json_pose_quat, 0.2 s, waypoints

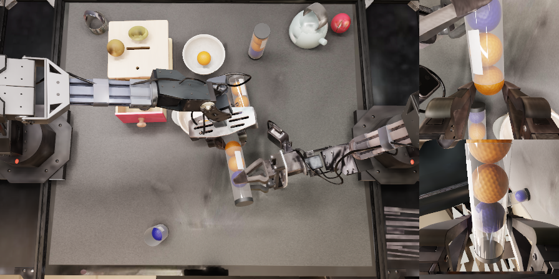R -108 -60 129, -24 97 -9, -25 -15 -96, 41. L -12 -49 100, -22 -30 -93, -15 95 -27, 36. Camera -155 9 943, 18 0 -98, 0 -100 0
{"right": {"position": [-0.108, -0.060, 0.129], "rotation": [0.650, -0.739, 0.015, 0.174], "gripper": 0.041}, "left": {"position": [-0.012, -0.049, 0.100], "rotation": [0.121, 0.060, -0.980, 0.146], "gripper": 0.036}}

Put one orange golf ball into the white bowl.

{"right": {"gripper": 0.000}, "left": {"position": [-0.012, -0.048, 0.100], "rotation": [0.120, 0.059, -0.980, 0.145], "gripper": 0.000}}
